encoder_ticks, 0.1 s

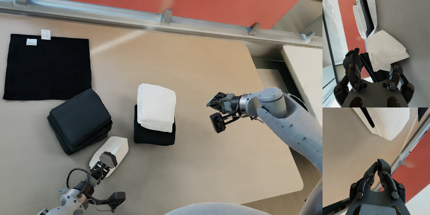R joints -27 -17 22 -97 -119 -43 -20, 482 -322 184, 44 36 -82, 65 51 57, 0. L joints 93 -50 -44 -97 160 16 -2, 318 78 57, 69 -67 -27, -19 19 -96, 80. Camera 145 205 870, 39 -38 -84, -18 -92 34
1744,1858,2302,948,696,1559,1824,0,3103,1476,1552,947,3870,2228,2022,80

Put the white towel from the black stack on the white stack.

1744,1858,2302,948,696,1559,1824,0,3110,1477,1553,948,3872,2242,2015,67
